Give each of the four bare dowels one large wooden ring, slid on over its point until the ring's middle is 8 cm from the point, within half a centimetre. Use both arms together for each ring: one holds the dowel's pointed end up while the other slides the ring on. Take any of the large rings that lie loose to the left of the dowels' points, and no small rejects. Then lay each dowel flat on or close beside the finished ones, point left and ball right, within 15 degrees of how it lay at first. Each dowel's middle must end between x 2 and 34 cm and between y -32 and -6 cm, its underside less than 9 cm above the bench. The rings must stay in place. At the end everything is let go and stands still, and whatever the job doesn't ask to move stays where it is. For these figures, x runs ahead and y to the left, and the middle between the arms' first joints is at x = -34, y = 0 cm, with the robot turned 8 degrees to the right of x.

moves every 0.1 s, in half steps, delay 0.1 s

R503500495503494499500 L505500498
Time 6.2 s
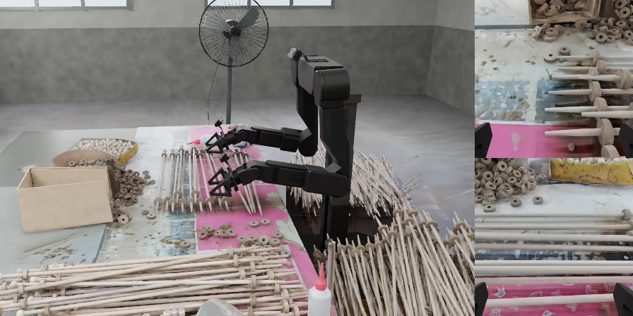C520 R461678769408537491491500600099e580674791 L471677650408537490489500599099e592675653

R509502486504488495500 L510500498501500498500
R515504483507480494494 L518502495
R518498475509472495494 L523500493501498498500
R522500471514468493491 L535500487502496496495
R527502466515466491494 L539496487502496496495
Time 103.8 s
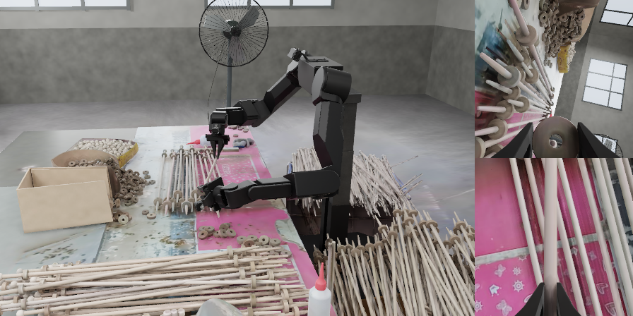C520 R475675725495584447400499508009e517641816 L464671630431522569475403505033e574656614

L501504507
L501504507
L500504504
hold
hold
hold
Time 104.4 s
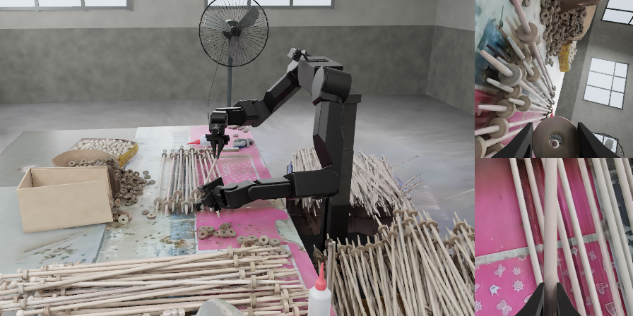C520 R475675725495584447400499508009e517641816 L464672631432522570474404506033e574656614

hold
L502500505
L504500511
L505502513
L504502515
L503502517
L503500517
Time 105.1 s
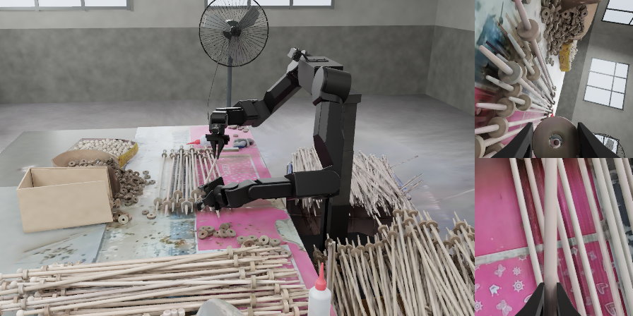C520 R475675725495584447400499508009e517641816 L465672633432523569474404506033e574656615

L503500517
L503500517
L501500516
L503500517
L502500519
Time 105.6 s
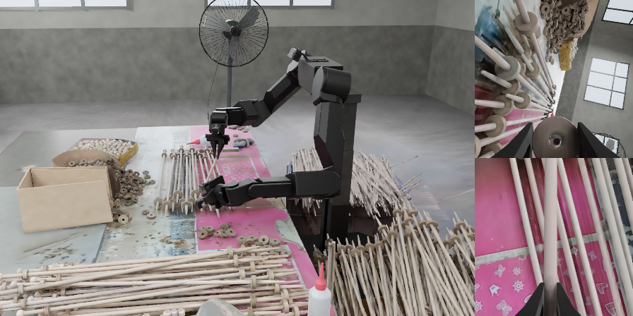C520 R475675725495584447400499508009e517641816 L465672636432523569474404506033e575657616

L503502517
L501500516
L501500516
L503500517
L502500519
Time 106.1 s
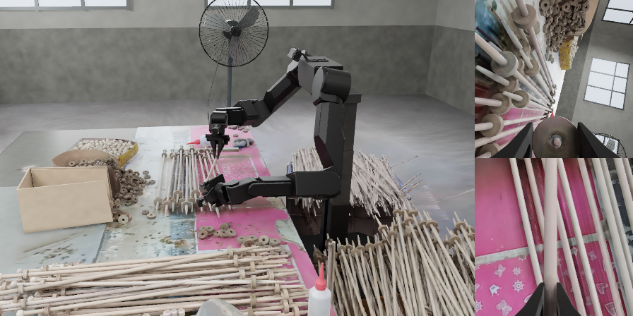C520 R475675725495584447400499508009e517641816 L465672639432523569474404506033e575658617

L503502517
L501500516
L503500517
L503500517
L503500517
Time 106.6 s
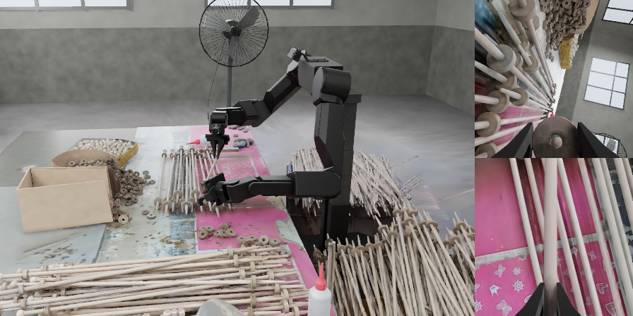C520 R475675725495584447400499508009e517641816 L466672642432523569474404506033e576659618

L501500516
L503500517
L503500517
L503502517
L501500518
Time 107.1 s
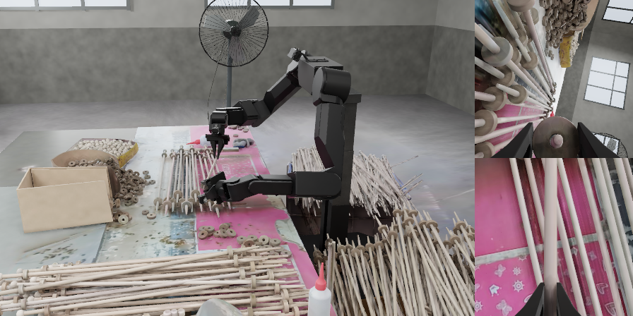C520 R475675725495584447400499508009e517641816 L466672646432523569474404506033e576660620

L501500516
L503500517
L503502517
L503502517
L502500519
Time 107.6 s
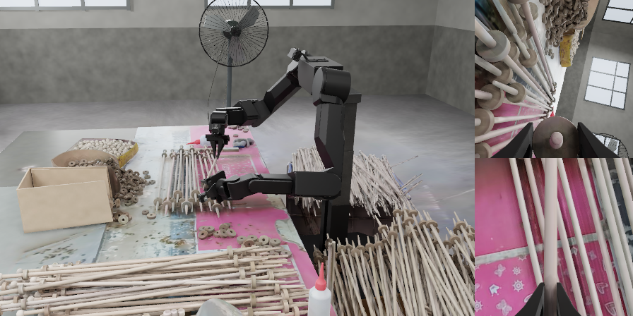C520 R475675725495584447400499509009e517641816 L466672648431523569474404506033e577661621

L504500524
L503500526
L500500500500500500490
L500500500500500500490
L501500494
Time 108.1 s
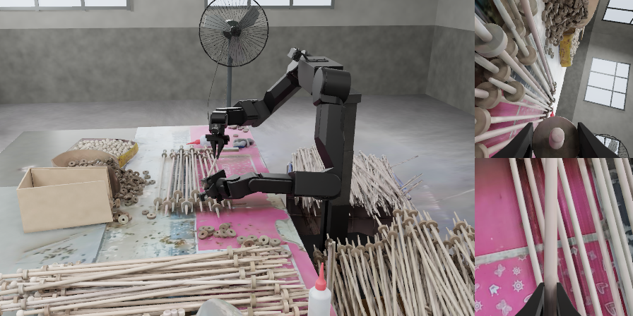C520 R475675725495584447400499509009e517641816 L466673651431523569474404506033e577662622

L501500494
L500500500
L501500507
L502500510
L503500517
L502500521
L503500523
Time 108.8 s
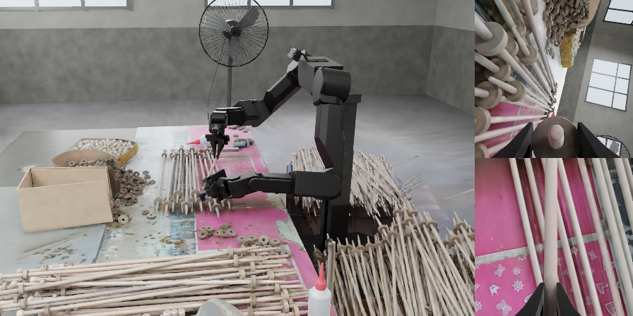C520 R475675725495584447400499509009e517641816 L466673652431523568474404507033e577662623

L501500516
L502500510
L502500505
L503500503
L501500503
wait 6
L499500506
L500500509
L500500509
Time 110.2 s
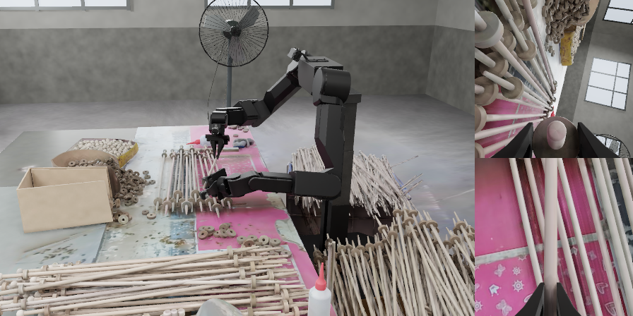C520 R475675725495584447400499509009e517641816 L466673655431523569474404506033e577663624

hold
L500500500500500500538
L500500500500500500538
L500500500500500500533
L500500500500500500512
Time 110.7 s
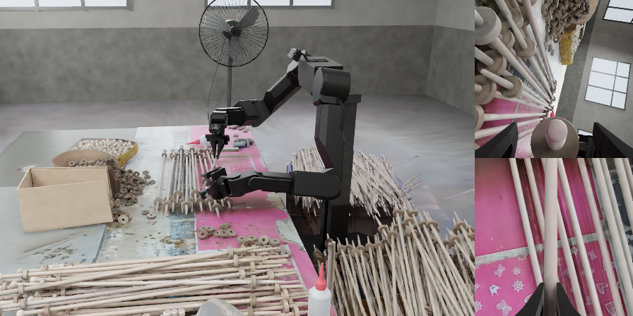C520 R475675725495584447400499509009e517641816 L467673656431523569474404506063e577663624

hold
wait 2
L519496498
L537492497
L552486493
L554478483
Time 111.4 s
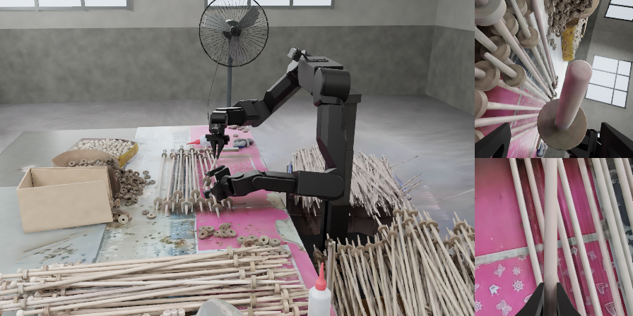C520 R475675725495584447400499509009e517641816 L471673658432523570473404506069e581663624

R493502501 L533478471487498505500
R488506501502496501492 L514486460473500505500
R475512502503494499492 L504488453464502507495
R464520501503494499492 L504488453461502508495
R452528504505492498492 L508490459462504507494
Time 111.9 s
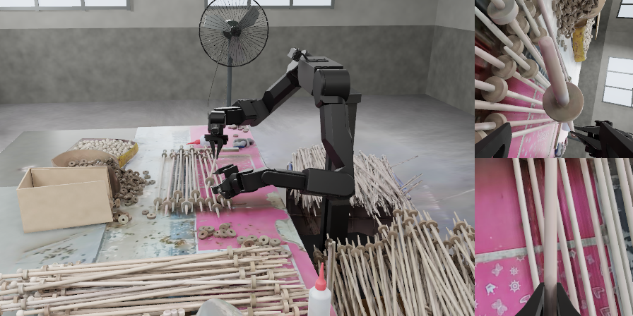C520 R473675724497584446400498503009e514639815 L478672652431533565476405522066e588660619

R446534508505490498492 L510494463461504504500
R435538507505490498492 L511496461460504506494
R435544512508490497492 L510492463462504507500
R456534510509498495492 L509496476477502503500
R466536511506502496492 L508494477478504501500
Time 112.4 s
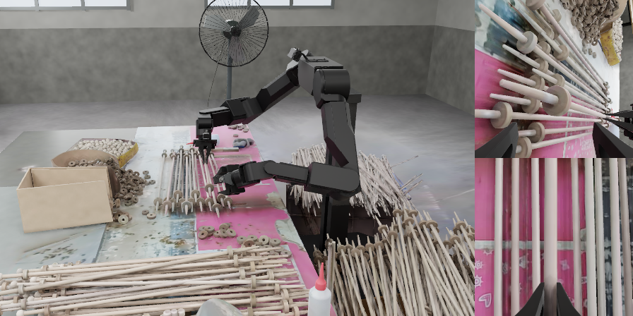C520 R462681723504585448401497488009e506635807 L479671645430548553481416551058e589653611

R478542510503498497492 L508498473472502503500
R476542509504500495492 L507494470474502503500e506478478
R484534506 L507496475477502503493e506482483
R490530508 L506496478481502502493
R496530509 L506496477482504501500
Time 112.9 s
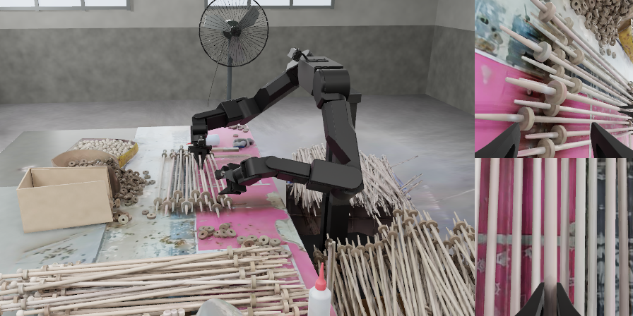C520 R458688723505586449401498486009e503634802 L480671640430556544483427566052e590650607

R498530508 L505496476482502501500
R502526505 L504496482486500502500
R504526506 L504494486488502501500
R504530506 L506498483487502500500
R506534507 L504496478484502501500
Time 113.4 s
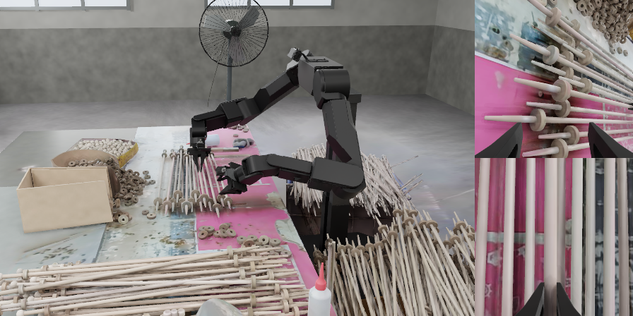C520 R456690723505586449401497486009e503634801 L481671638429559539485434573051e591648605

R507528508 L504496482489502499500
R507522508 L503496488494500499500
R510522507 L502496490
R507522508 L502496492
R508520506 L502498490
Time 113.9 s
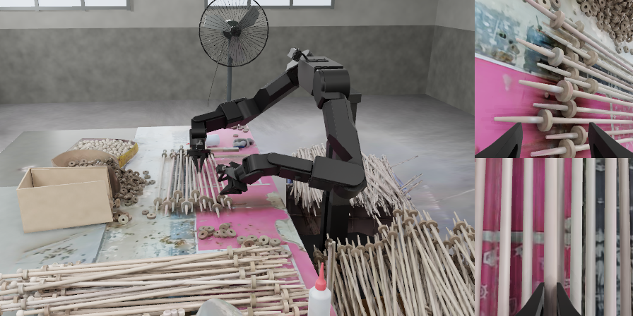C520 R456692723504586449401497486009e502634801 L481670637429560536486437576051e591646604

R507522508 L501498489
R508518506 L502498492
R507512503 L500500496
R508510502
R508508502
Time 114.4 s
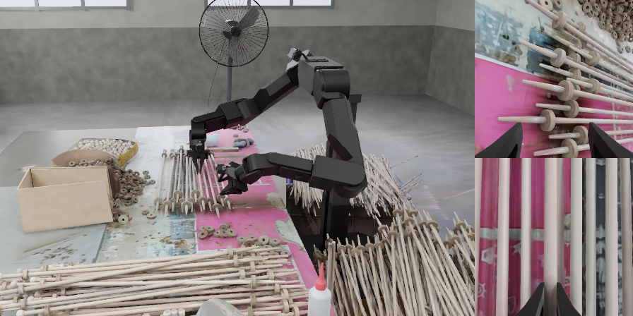C520 R456693724505586450401498487009e502634800 L482670636429561536486438577051e591645603

R508508502
R506508501
R506506501
R504504502
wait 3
R500500500500500500514
R500500500500500500510
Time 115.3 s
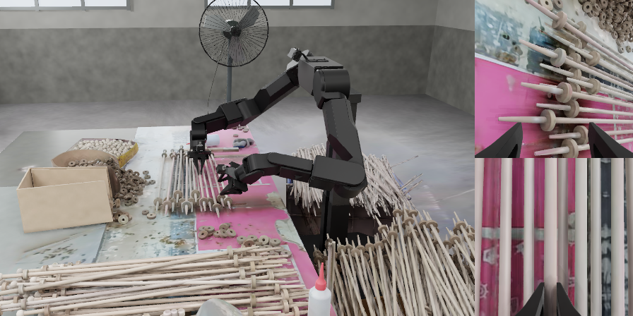C520 R457694724505586450401498487009e503635800 L482670636429561536486438577051e591645603

R500500500500500500508
hold
hold
hold
R500492496
R502482490
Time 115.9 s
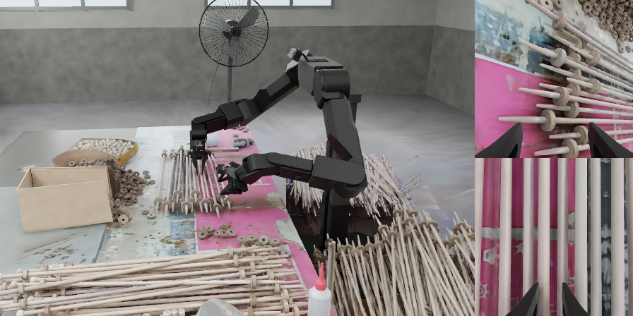C520 R457694724505586450401499487018e503635800 L482670636429561536486438577051e591645603

R503462479
R503446470
R499444469496496505500
R496446472497496505500
R490456480497498505500
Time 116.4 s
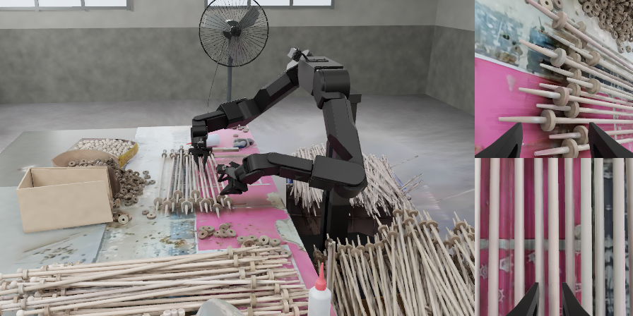C520 R459689721508587451401502488018e503635800 L482670636429561536486438577051e591645603

R488466483497496507500
R485472489497498507500
R484472491497498507500
R486472491497498505500
R485474493499498506500
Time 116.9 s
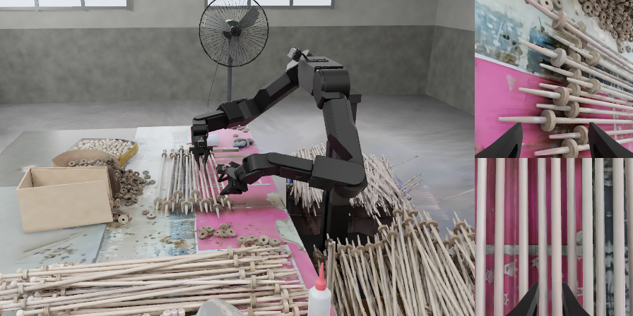C520 R460687720508586450401502488018e503635800 L482670636429561536486438577051e591645603

R485474493499498506500
R487478494
R493488497
R499496497
hold
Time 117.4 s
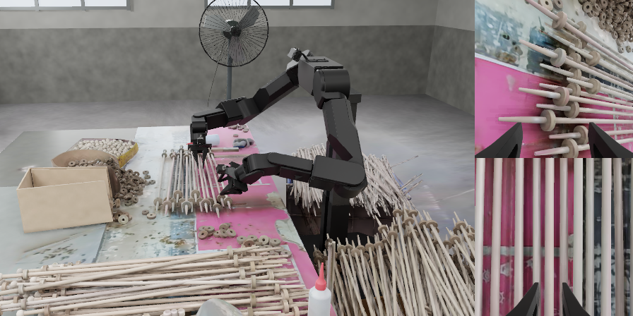C520 R458684719506586450401499487018e502633800 L482670636429561536486438577051e591645603

hold
hold
hold
hold
hold
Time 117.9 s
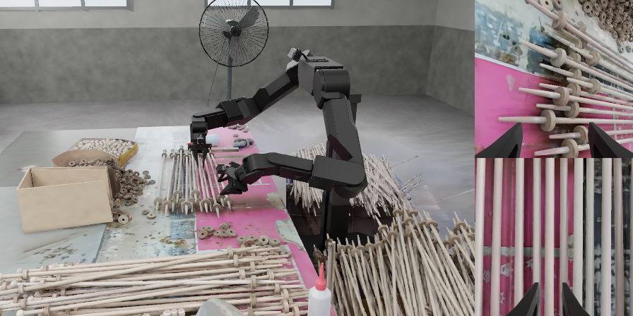C520 R458684719506586450401499487018e502633800 L482670636429561536486438577051e591645603

hold
hold
hold
hold
hold
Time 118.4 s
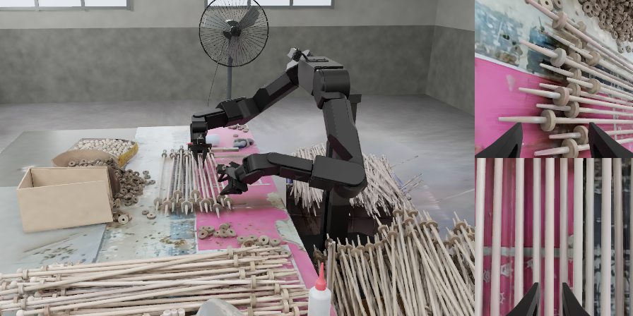C520 R458684719506586450401499487018e502633800 L482670636429561536486438577051e591645603

done
